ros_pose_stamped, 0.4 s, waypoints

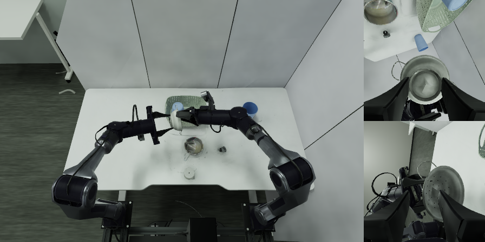R 335 28 294, 21 92 -32, 19 -36 -91, 44. L 329 83 250, 40 -84 -37, 87 23 43, 49. Camera -84 10 1015, 48 2 -88, 2 -100 -1
right_pose: {position: {x: 0.3352, y: 0.0275, z: 0.2938}, orientation: {x: -0.813, y: -0.016, z: -0.143, w: 0.565}}
right_gripper: {position: 0.0439}
left_pose: {position: {x: 0.3286, y: 0.0828, z: 0.2504}, orientation: {x: 0.597, y: 0.575, z: -0.176, w: 0.531}}
left_gripper: {position: 0.0485}

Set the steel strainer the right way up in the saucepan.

right_pose: {position: {x: 0.3386, y: 0.0322, z: 0.2922}, orientation: {x: -0.813, y: -0.016, z: -0.146, w: 0.564}}
right_gripper: {position: 0.0437}
left_pose: {position: {x: 0.3286, y: 0.0828, z: 0.2505}, orientation: {x: 0.597, y: 0.575, z: -0.176, w: 0.531}}
left_gripper: {position: 0.0051}
